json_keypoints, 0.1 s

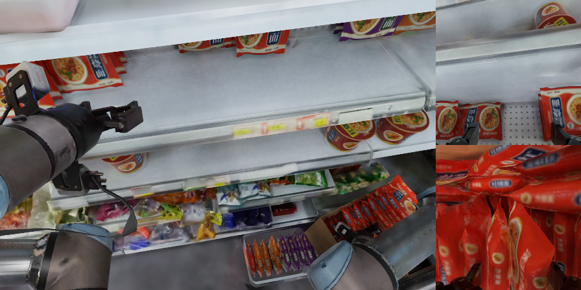R 376 -548 -570, 55 -41 -73, -28 73 -62, 82. L 374 235 172, 84 0 -54, -1 100 -1, 87. Camera 73 1 511, 54 7 -84, 6 -100 -4
{"right": {"points": [310.7, -499.3, -482.4, 390.7, -585.8, -538.3, 361.9, -511.2, -601.8]}, "left": {"points": [272.8, 234.5, 236.1, 373.5, 288.2, 170.8, 374.5, 180.8, 172.4]}}

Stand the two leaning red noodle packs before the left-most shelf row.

{"right": {"points": [310.7, -499.3, -481.4, 385.1, -571.2, -549.7, 367.6, -525.9, -588.3]}}
